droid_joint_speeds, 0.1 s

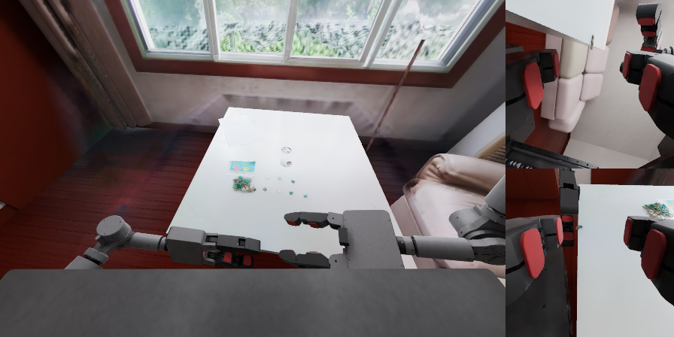R joints 10 60 74 112 -102 -71 -19, 348 -118 86, 23 86 -45, 97 -24 3, 106. L joints -79 -79 107 -98 -88 76 -5, 316 -3 4, -7 -98 -16, 8 -17 98, 106. Torso joints 474. Base. Camera 139 -1 665, 67 0 -75, 0 -100 0

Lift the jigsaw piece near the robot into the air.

[0.00, 0.00, 0.00, 0.00, 0.00, 0.00, 0.00, 0.00, -0.05, -0.01, 0.00, 0.06, 0.00, 0.00, 0.00, 0.00, 0.000, 0.000, 0.000, 0.00]
